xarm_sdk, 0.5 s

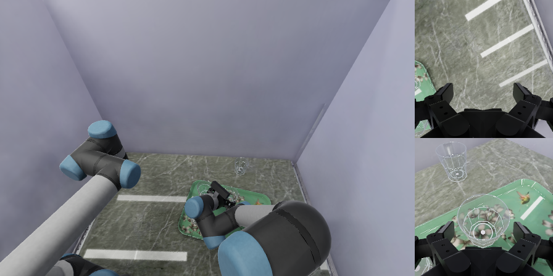R 406 -116 99, 53 -52 -67, -69 -72 1, 85. L 379 335 276, 0 0 -100, 48 88 0, 85. Camera -56 -27 980, 71 2 -71, 5 -100 1
right.set_servo_cartesian([406.5, -115.9, 99.2, 179.0, -47.8, -42.9])
right.set_gripper_position(849)
left.set_servo_cartesian([378.9, 334.7, 276.1, -179.9, -0.1, 151.4])
left.set_gripper_position(849)

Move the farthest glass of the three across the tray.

right.set_servo_cartesian([400.8, -108.4, 135.0, 179.3, -47.9, -43.1])
right.set_gripper_position(850)
left.set_servo_cartesian([379.0, 334.7, 276.2, -179.9, -0.1, 151.4])
left.set_gripper_position(850)
